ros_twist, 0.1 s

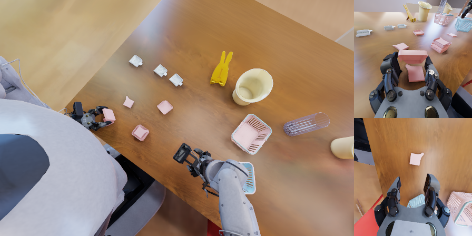R 289 -185 101, -8 41 -91, 98 20 0, 65. L 137 241 41, 92 -39 -8, -38 -92 10, 62. Camera 223 -144 847, 18 18 -97, 73 -68 1

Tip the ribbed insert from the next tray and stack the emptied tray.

right_twist: {linear: {x: 0.000, y: 0.000, z: 0.000}, angular: {x: 0.00, y: 0.00, z: 0.00}}
right_gripper: {position: 0.066}
left_twist: {linear: {x: 0.006, y: 0.001, z: 0.076}, angular: {x: 0.30, y: 0.76, z: 0.01}}
left_gripper: {position: 0.048}
